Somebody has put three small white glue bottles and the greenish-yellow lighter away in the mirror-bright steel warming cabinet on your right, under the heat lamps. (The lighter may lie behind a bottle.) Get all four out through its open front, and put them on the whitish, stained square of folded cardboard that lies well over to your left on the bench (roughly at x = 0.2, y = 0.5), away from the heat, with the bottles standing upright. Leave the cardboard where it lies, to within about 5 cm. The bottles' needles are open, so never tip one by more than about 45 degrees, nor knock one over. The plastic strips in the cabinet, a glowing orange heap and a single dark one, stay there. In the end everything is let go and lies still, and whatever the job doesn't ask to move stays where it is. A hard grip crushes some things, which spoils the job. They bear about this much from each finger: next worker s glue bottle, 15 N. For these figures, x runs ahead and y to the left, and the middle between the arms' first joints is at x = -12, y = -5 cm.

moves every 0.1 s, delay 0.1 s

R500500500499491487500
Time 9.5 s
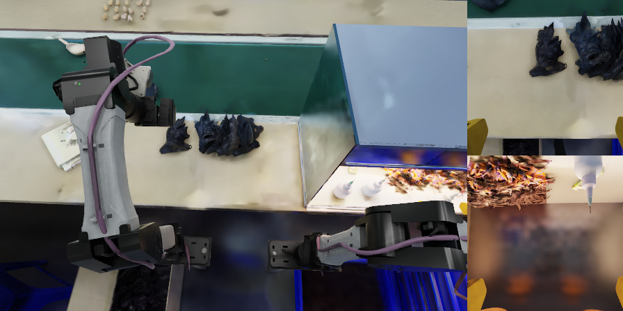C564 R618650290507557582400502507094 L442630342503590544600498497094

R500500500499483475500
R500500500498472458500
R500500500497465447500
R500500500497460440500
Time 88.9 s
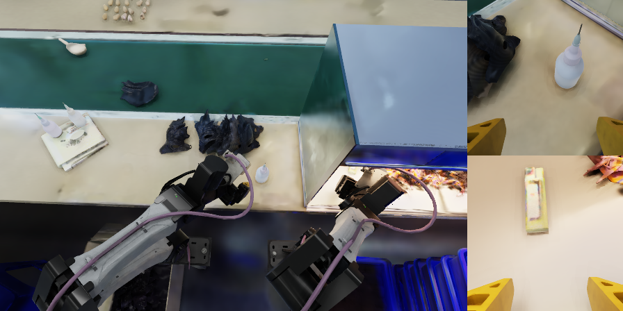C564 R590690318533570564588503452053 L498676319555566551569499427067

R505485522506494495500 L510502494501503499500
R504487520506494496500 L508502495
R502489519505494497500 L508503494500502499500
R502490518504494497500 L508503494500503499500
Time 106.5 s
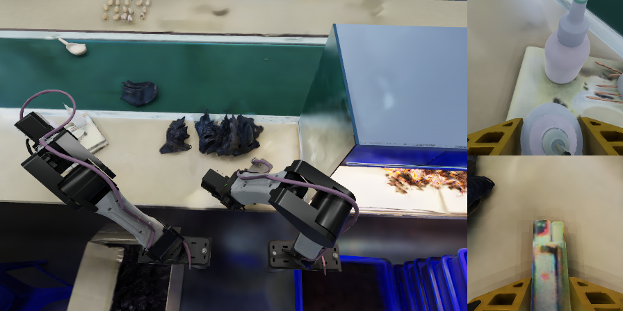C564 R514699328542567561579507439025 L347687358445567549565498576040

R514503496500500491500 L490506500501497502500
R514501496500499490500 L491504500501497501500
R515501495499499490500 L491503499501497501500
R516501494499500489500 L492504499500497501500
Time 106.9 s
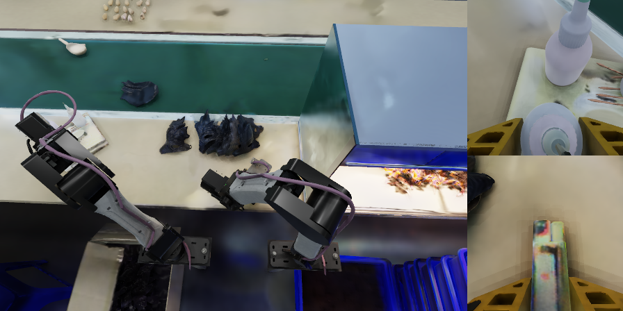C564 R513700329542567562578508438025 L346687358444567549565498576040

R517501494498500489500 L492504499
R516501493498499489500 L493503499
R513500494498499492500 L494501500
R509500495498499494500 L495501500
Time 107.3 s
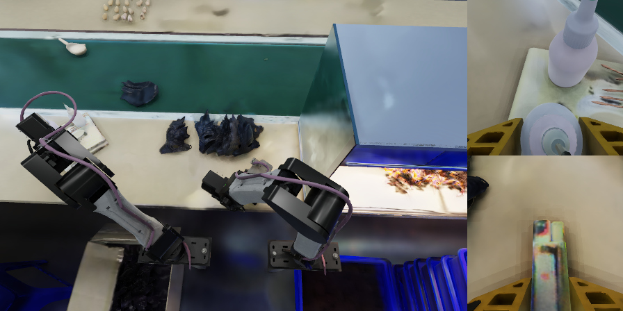C564 R515700328545565561578504438025 L345688358443566549564498577040

R505500497499500497500 L497501499
hold
hold
hold
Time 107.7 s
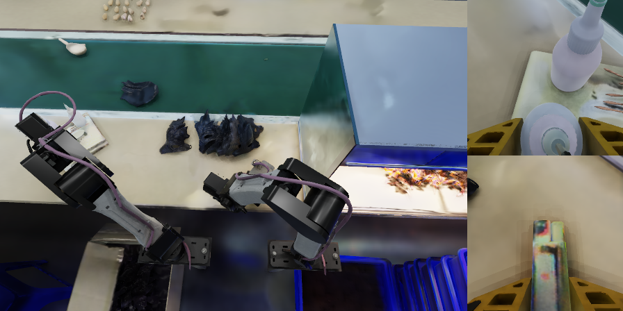C564 R517700327548563561579500438025 L344688359442566548563499578040

hold
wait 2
R499501500500500501539 L500501499500500500528
R499501500500500501539 L500501499500500500528
R499501500500500501522 L501501500500500499517
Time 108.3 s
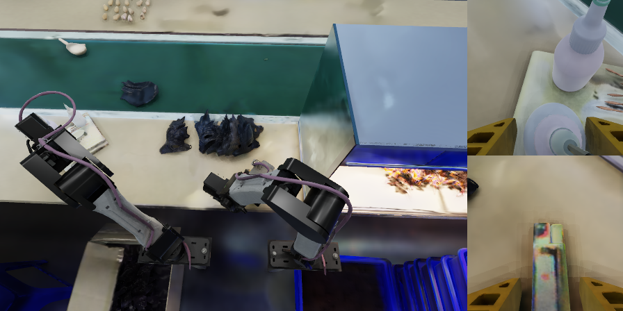C564 R517700327548563561579500438052 L344688358442566548562499578058

L503500502
L504500503
L504500503
R497499499 L511492497
R497497498 L517484491
R495495495 L528477484500502500500
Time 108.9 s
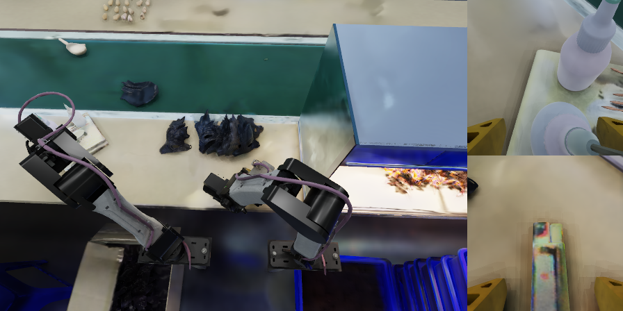C564 R517700327547563561579500439063 L344689357442567547562499579067

R495492494 L535467481500503501500
R495491494 L529466485501503502500
R494488494 L533473490500506501500
R492485492 L541485492498509500500
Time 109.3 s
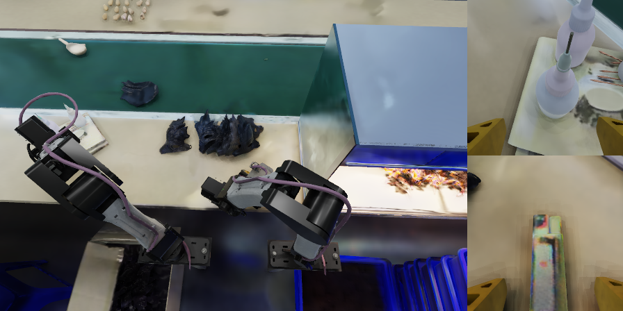C564 R516700325547563561579500439063 L351681351441566547562499579067

R493486493 L539495494497509498500
R496483490498499502500 L542496496496511498500
R500481487497497502500 L543493497497512500500
R500482489497497503500 L537494497497511500500
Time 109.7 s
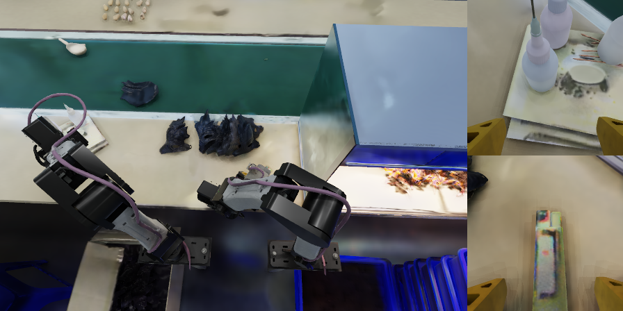C564 R514696323546563563580500441063 L362680348446569548567501574067

R503483486495495503500 L541493498497512500495
R508486483493494502500 L543494498497513500495
R508489485493495501500 L538497497497511499494
R507488485492493501500 L542498496497512499494
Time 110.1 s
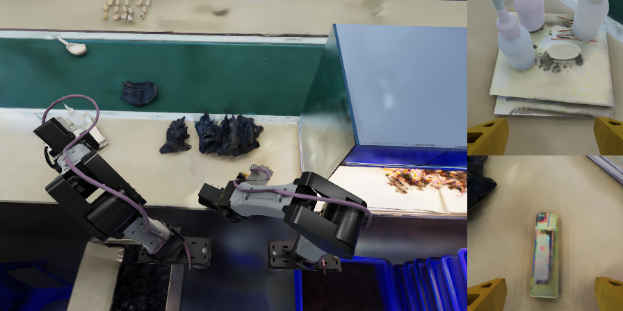C564 R514691320541565564583503444063 L372679347450570551573503568062

R508488484491492500500 L543498496497512499494
R507491485492492500500 L538500496497511499494
R508489484492491500500 L541499496497512499495
R509490484492490500500 L543500496497513499500
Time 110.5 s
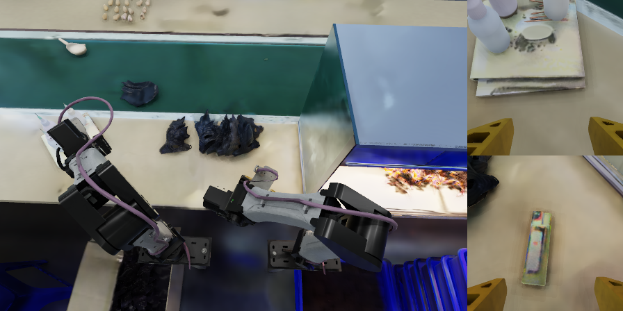C564 R516688317535568564586503449063 L382679346455572553579504561054

R508492486492492500500 L539501495497511499500
R508491486492492500500 L542501495497512499500
R509491484492490500500 L543502494497513499500
R508493486492491500500 L537503494497511499500
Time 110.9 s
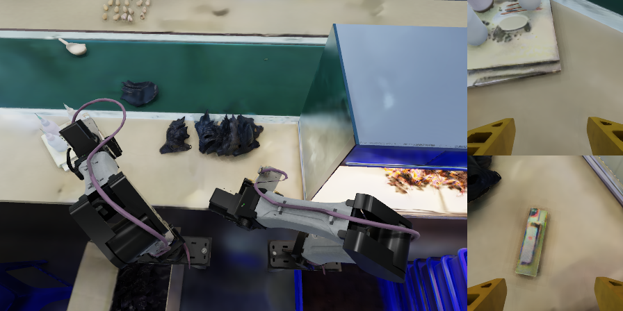C564 R517684313530571564589503455063 L392678345460574555584506553053

R509492485492491501500 L540503493497512499500
R509492485492490500500 L543504493497512498500
R508495487493492500500 L538504493497511498500
R509493486492490500500 L540504492496512498500
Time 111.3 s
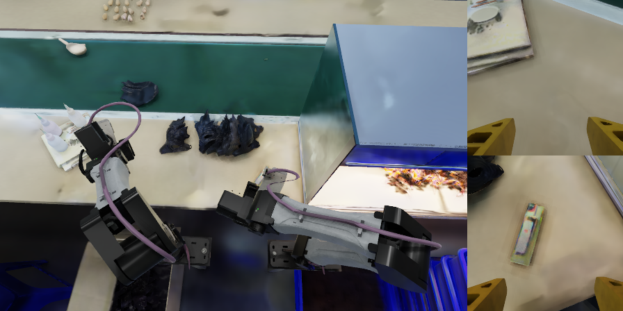C564 R520681310522574564593504463063 L404679343468575557590506543053

R510493485492489500500 L542505492496512499500
R509495487493491500500 L538506492496511499500
R509494486493490500500 L539506490496511499500
R510495485492489500500 L539506488496511499500
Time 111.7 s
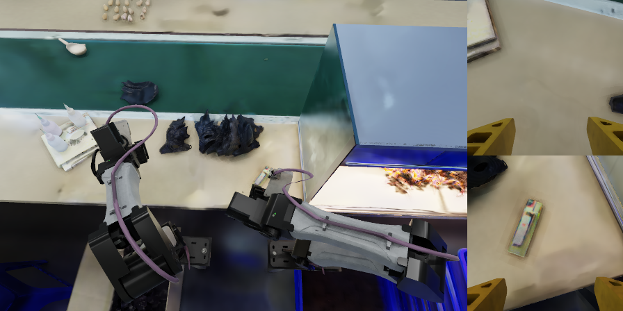C564 R522678307516576563595505470063 L415679343474577559594506533053

R508496487493491500500 L533506489496509499500
R508495487493490501500 L537507488496510499500
R509496486492489500500 L539508488495510499500
R507497488493491500500 L534508488496508499500
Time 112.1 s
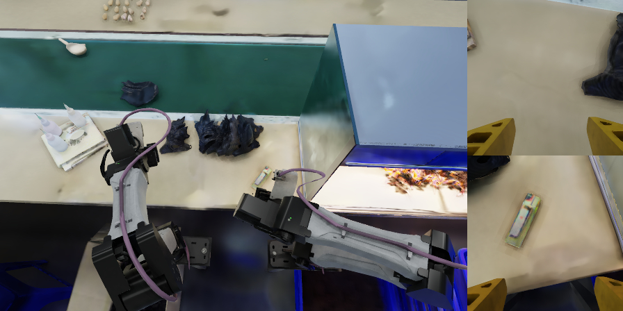C564 R524676305511578561597505477063 L424679341480578560597507523053

R508495488494490501500 L535507487496508499500
R509494488494490501500 L535508486495508499500
R507495490494492501500 L529508487496507499500
R506494489494491502500 L532508486496508498500
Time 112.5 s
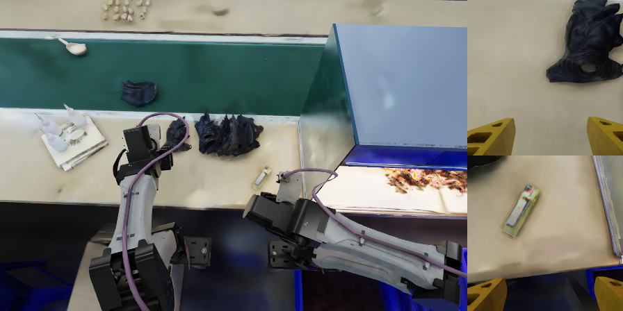C564 R527675302505580559599505485063 L436680340488579560599507511053

R506492489494490502500 L534509485495508499500
R504492490495491503500 L530507487496507499500
R504490490495490503500 L532508486496508499500
R504489489496489504500 L532508485496507499500
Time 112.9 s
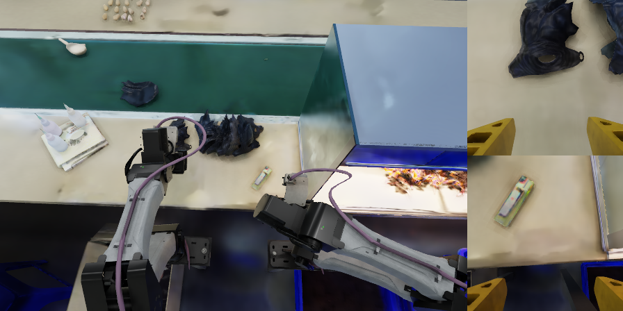C564 R531674299502583556600503492063 L447680338496581558600506500053

R502490491496490504500 L527508486496506499500
R503490491497489504500 L529508486496507499500
R505491490496488503500 L530508485496507500500
R502491492497489504500 L526507487497506500500
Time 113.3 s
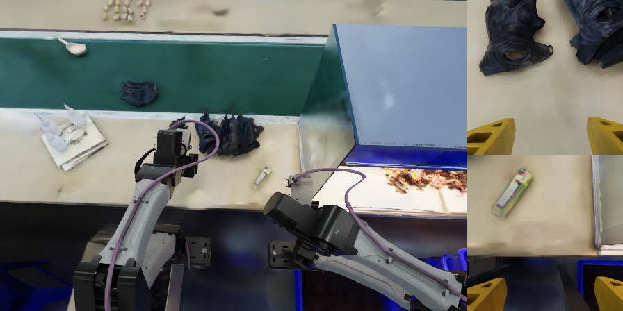C564 R533673297498584554600504497063 L456681336502582557599505490053

R501491492498488504500 L528507486497507500500
R499492492499487504500 L528507486497507500500
R497492494500489504500 L524507488497506500500
R496492495500490504500 L526508488497507500500
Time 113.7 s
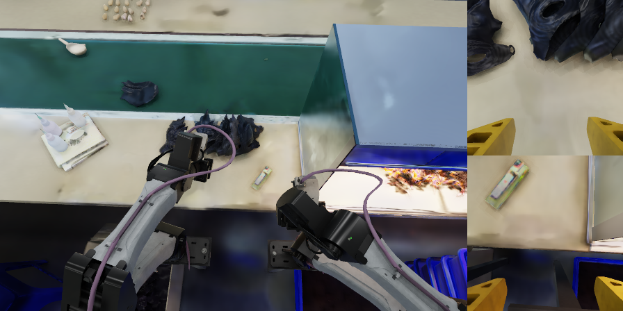C564 R537673295496586552600503502063 L469682333511583554597503476053

R495492496500489504500 L528507488497507500500
R495491498501492505500 L524505490498506500500
R495491498502491505500 L527502491499507499500
R493491499503489504500 L530500493500507499500
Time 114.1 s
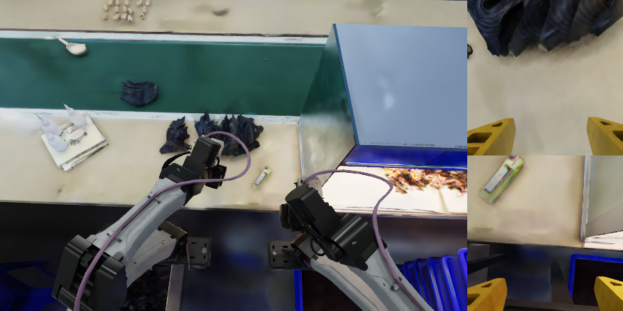C564 R539673294496587550600502505063 L477685329514585550595503468053

R493491500503491505500 L527498495501506499500
R493491501504492505500 L531496497502507498500
R492492501504491504500 L534494498502507498500
R492492502504492504500 L528494499502506498500
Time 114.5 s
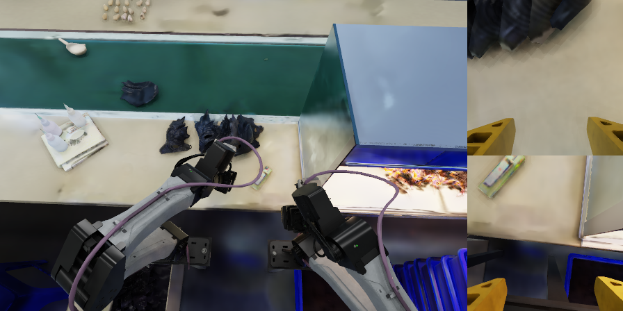C564 R540673294495587549600501509063 L486686326519587546591502459053

R493493502505492504500 L532494498502507497500
R495493503505493504500 L533494497502507497500
R493493503505493504500 L530495497502506498500
R492494504505492504500 L529494498502506498500
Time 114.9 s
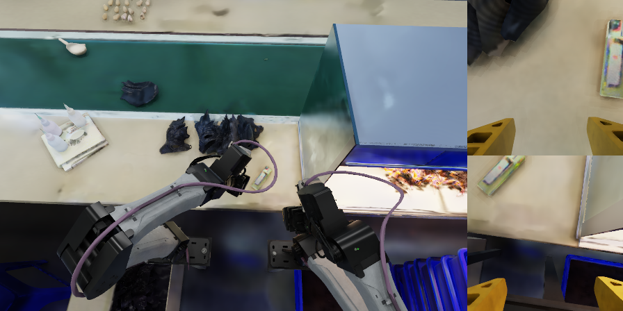C564 R541673293495587549599499510063 L496687324524587543587501451053

R490495504505491504500 L525494498503505497500
R492495504505492504500 L526495498503506498500
R492494505505493504500 L522495498502505498500
R491494506505494505500 L519494500502504498500
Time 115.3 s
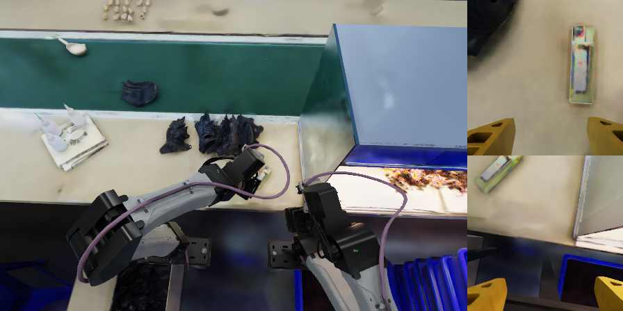C564 R542674293496587549599498513063 L504687322528587541583500444053

R490494506506493505500 L516494500502503498500
R490493506506494505500 L514494500502503498500
R490493507506494505500 L513495499502502498500
R490493507507494505500 L512495499502502498500
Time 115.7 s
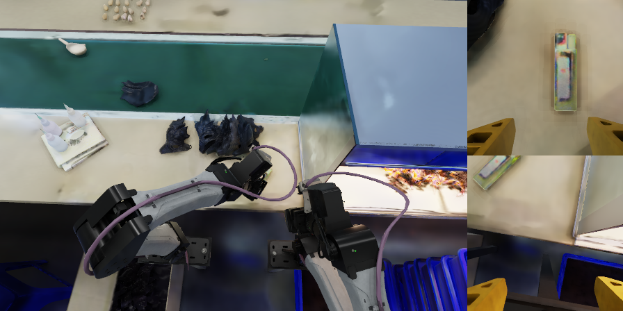C564 R542674293494587548599498515063 L508687321529587540581500441053

R493493506506496504500 L512495499502502498500
R495495505504497502500 L512494500502502498500
R497498503 L509494501
R499499502 L506494501
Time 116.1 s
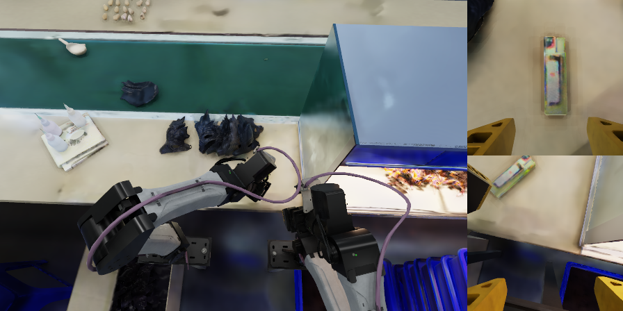C564 R540672294490585552598500519063 L511688321531587539579499439053

L503494501
L503495501
L503495501
L503495501
L502495501
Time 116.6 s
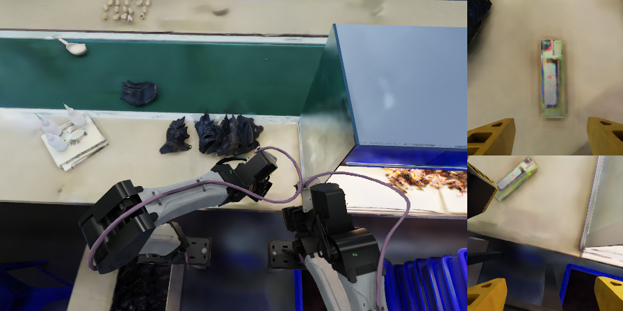C564 R539672295489584553598500520063 L511687321532586539579499439053

L501496501
L500497501
L500497500
L500497500
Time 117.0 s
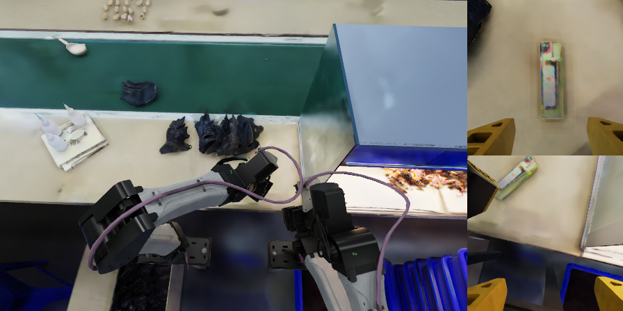C564 R539672295489584552598501520063 L512687321532586540579499439053

L500497500
L500498500
hold
hold
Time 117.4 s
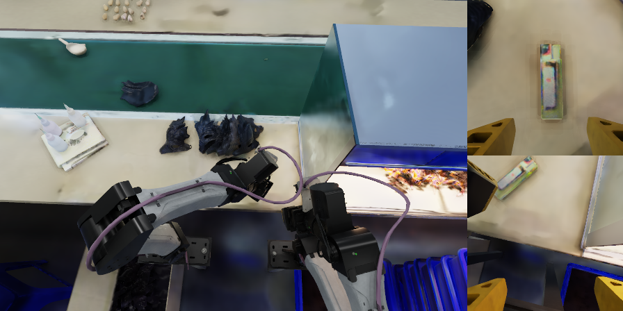C564 R539672295489584552598501519063 L512686321532586541579499439053

hold
L502505502
L505510505
L509519510
L511528513499501501500
L512531514
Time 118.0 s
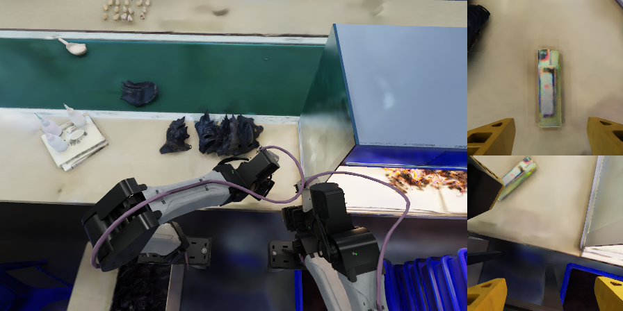C564 R539672295489584553598501519063 L514688322533585541579499439053

L511529514
L510525513
L509523511
L507519509499502500495
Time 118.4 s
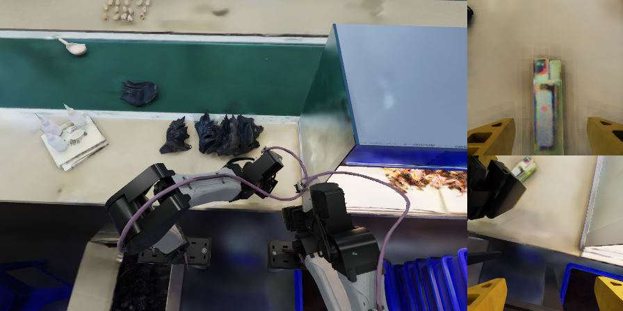C564 R539672295489584552598501519063 L517696326532585541580500439053

L505517507499502500495
L503514505499502500495
L503511504
L502509502498502500493
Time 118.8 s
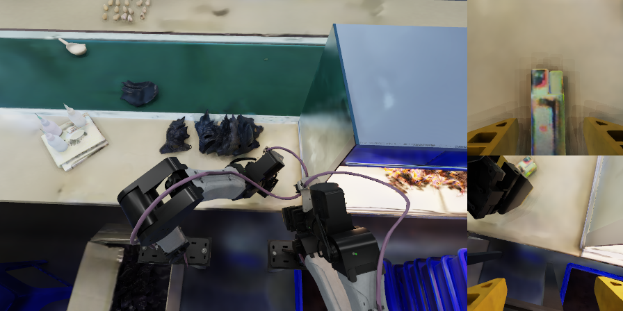C564 R539672295489584552598501519063 L519700328532585542579500439046

L500509500498502501493
L499508500498502501493
L499509499498502501493
L498509499497502501493
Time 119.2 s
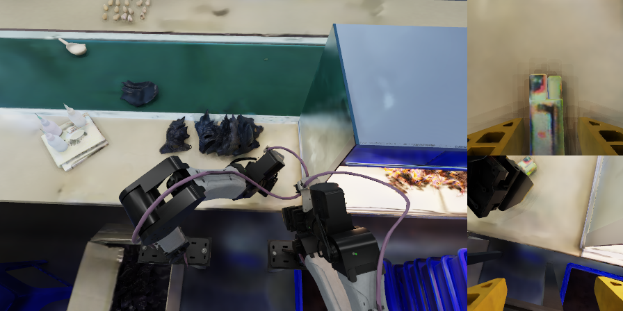C564 R539672295489584552598501519063 L520700329533585542579500439038

L498508499497501501493
L498505499498501501493
L499502498499501500493
L500501499500500500493
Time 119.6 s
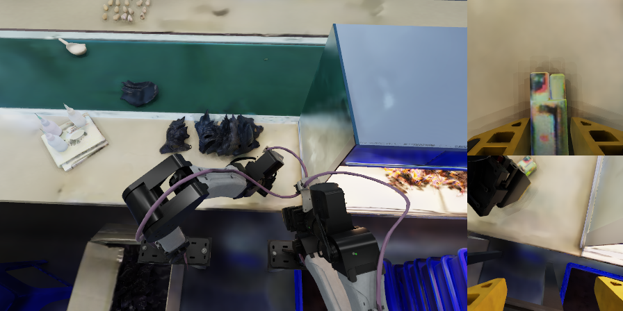C564 R540672295489585552598501519063 L519701329533586540578499438026

L499501499500500500493
L499501499500500500493
L499501499500500500495
L499501499500500501495
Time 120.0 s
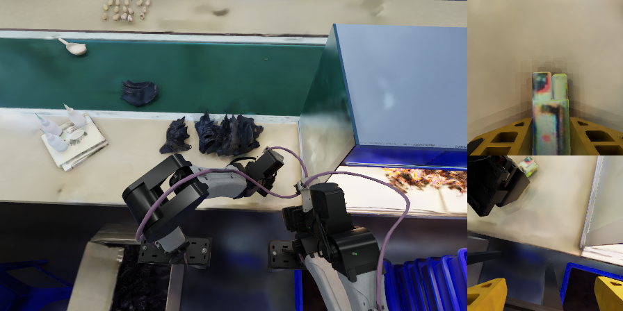C564 R540672295489585552598501519063 L519701329533585540578499438025

L499501499500500501506
L499501499
L499497499
L499492499
L496485499499499500500
L492479499499498500500
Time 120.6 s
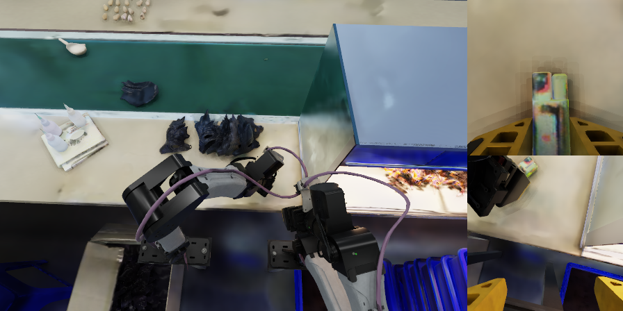C564 R540672295489585552598501519063 L519701328532586540578499438025

L494479500
L497483502
L500489502
L500492501
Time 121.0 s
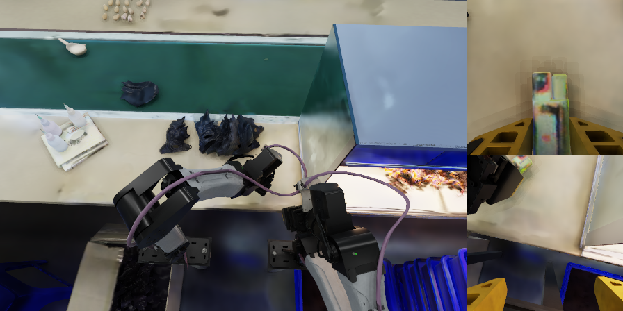C564 R540672295489585552598501519063 L517698328532586539579499438025

L501491502
L501491503
L502491503
L502492502
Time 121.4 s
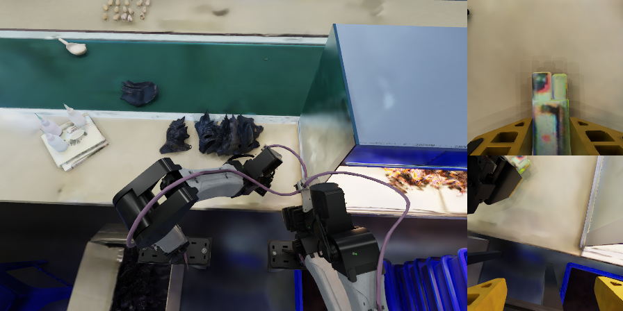C564 R540672295489585552598501519063 L517698328531587539579499439025

L501496501
hold
hold
hold
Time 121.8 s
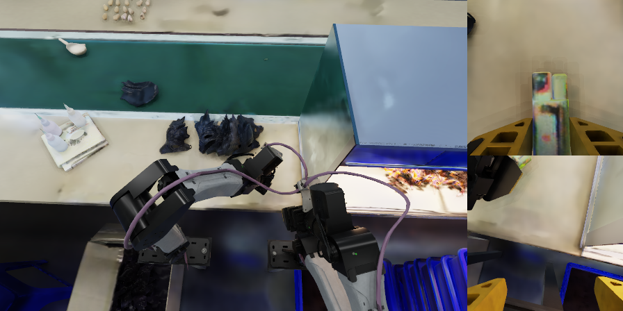C564 R540672295489585552598501519063 L517696328532586540579499439025

L492497500500497500500
L484493500500495500500
L470491500499490500500
L458494498498487500500
L448502494496485502500
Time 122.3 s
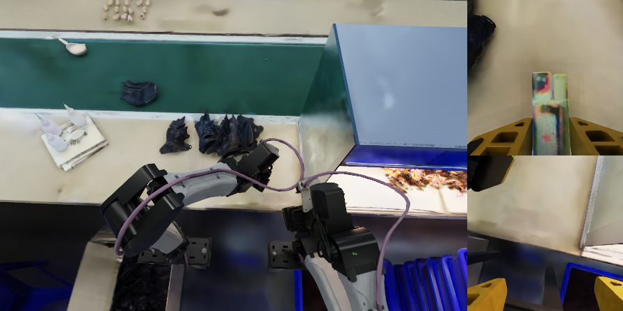C564 R540672295489585552598501519063 L512690330532584544584496446025

L445507492495485504500
L447509492495485504500
L447509493495485504500
L447509493495485504500
